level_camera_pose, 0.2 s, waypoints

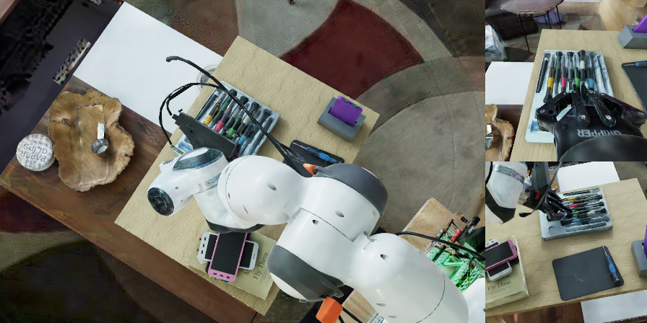R -39 1389 395, 38 71 60, 85 0 -53, 17. Camera 1643, 0 97 24, 100 0 0
R490847349538571560585500447017

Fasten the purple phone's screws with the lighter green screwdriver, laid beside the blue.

R490847349538571560585500447015
